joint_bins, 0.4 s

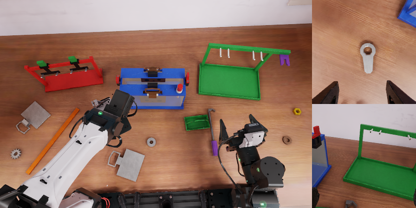R joints -3 1 0 -5 -9 -7, 243 -238 167, 99 9 -12, 11 -99 10, 91. L joints -26 83 52 -49 -14 -49, 259 173 86, 24 14 -96, 43 -90 -3, 47. Camera 72 27 797, 35 -1 -94, -4 -100 0

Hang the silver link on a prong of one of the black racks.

128 128 128 128 128 128 255 130 133 119 138 129 132 129
